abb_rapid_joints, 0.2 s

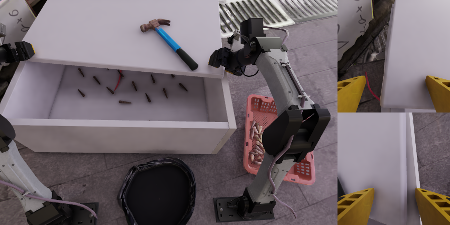R joints 2 118 113 -58 -13 19, 499 -247 312, 43 25 -87, -14 -93 -34, 62. L joints 28 136 127 -39 31 11, 575 519 294, 74 -18 -65, -2 -97 24, 93. Camera 13 12 926, 43 -8 -90, -4 -100 7
T_ROB_R: MoveAbsJ [2.4,118.3,112.7,-57.8,-13.1,18.6], vmax, fine, tool0;
T_ROB_R: g_MoveTo 61.9;
T_ROB_L: MoveAbsJ [27.6,136.1,126.8,-39.4,30.6,10.9], vmax, fine, tool0;
T_ROB_L: g_MoveTo 93.1;

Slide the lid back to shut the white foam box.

T_ROB_R: MoveAbsJ [2.5,116.9,110.8,-57.5,-13.4,18.6], vmax, fine, tool0;
T_ROB_R: g_MoveTo 62.0;
T_ROB_L: MoveAbsJ [26.7,136.4,126.9,-39.5,31.7,10.7], vmax, fine, tool0;
T_ROB_L: g_MoveTo 94.0;
